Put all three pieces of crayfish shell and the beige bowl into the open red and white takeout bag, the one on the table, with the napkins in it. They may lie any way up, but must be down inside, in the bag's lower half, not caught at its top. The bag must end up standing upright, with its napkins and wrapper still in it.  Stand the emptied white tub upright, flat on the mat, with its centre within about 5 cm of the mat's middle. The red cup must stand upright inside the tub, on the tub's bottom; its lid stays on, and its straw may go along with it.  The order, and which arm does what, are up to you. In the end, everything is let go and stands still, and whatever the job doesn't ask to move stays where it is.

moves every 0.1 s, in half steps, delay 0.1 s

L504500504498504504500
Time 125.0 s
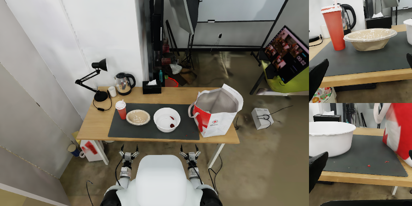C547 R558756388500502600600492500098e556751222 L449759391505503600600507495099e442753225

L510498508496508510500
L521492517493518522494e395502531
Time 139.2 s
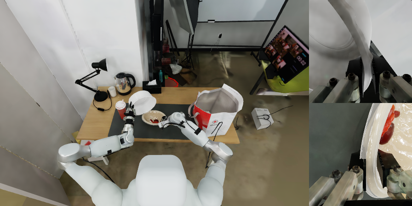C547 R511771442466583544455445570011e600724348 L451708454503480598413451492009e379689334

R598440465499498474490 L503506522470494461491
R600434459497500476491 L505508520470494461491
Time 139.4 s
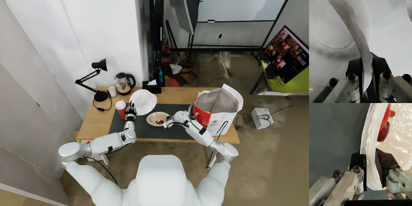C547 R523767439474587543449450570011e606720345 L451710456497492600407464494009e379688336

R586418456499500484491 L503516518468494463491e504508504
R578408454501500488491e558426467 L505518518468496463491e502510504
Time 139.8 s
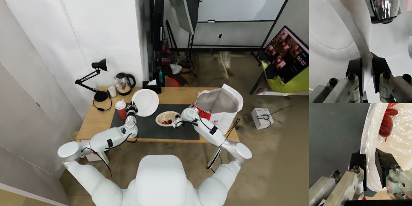C547 R541750429484589542445457571011e617707339 L452716459495520598401490497009e380688337

R556390457504506500491 L513534513464496466491
R552386463504506504491 L513538513464496466491
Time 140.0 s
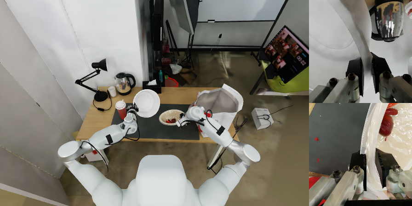C547 R548739424486589543446456572011e622701335 L453721460497535594400502496009e381688338

R551382472506508506491e538420452 L519546511462496468491
R559382475506512506491e535408446 L521554511461496470491
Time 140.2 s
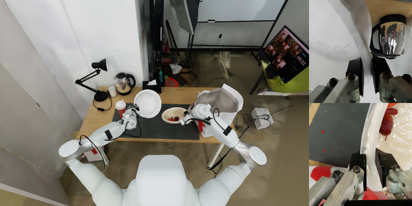C547 R554724419485588545450454573011e627692329 L456728461502551586402517493009e383688340

R563382487504514508491 L526564509461498470491
R568386495502516508491 L524572509459498472491e527526529
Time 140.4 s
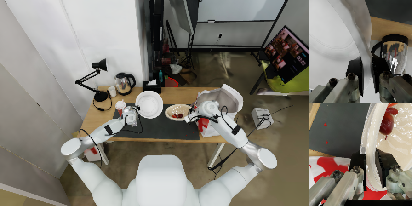C547 R558715418484587547453452574011e629685325 L459733461507561579403524490009e385689342

R582394508500520506491 L528588507455500478491e538532536
R593400516500522506491 L530598505453502480491
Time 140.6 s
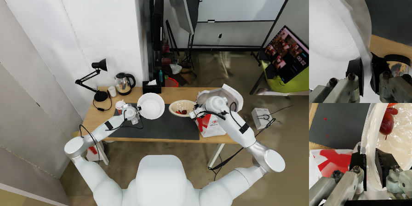C547 R565704417484586548459450576011e631677320 L463742460514572568406531487009e388691346

R608420529496526506491 L520606505457508488491
R616434536494528506491 L508608508462512496491
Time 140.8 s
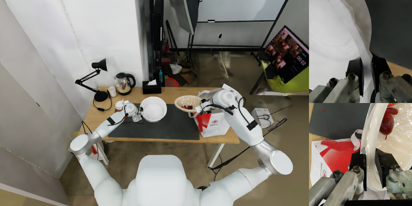C547 R574694419486586548466450580011e631669316 L468752460521581554407534484009e393694350

R624456544490526504491 L500592506474508501491
R628472546488526505491e472430499 L492568506486506503491
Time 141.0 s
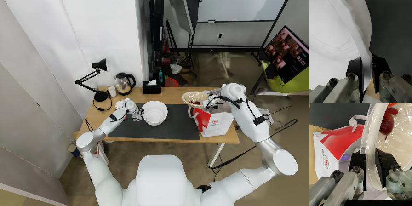C547 R586689423489588547474452584011e630661314 L470763460524587543407533485009e398696354

R632494548486526505491 L492544502494504502491
R632504548486524505491 L494532502
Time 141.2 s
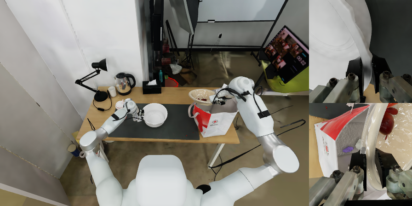C547 R598687427491590544482455588011e627655315 L469768460524589539406531486009e401697356

R614516539486520505491 L500518500
R600520531486518505491e456460538 L500508500
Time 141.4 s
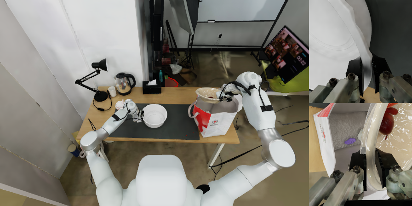C547 R613688433492592539490461591011e622650319 L469771460524589538406531486009e401698356

R567514521490512502491e463470532 L500506500e500482502
R551506514496510500491 L500506500e500478502
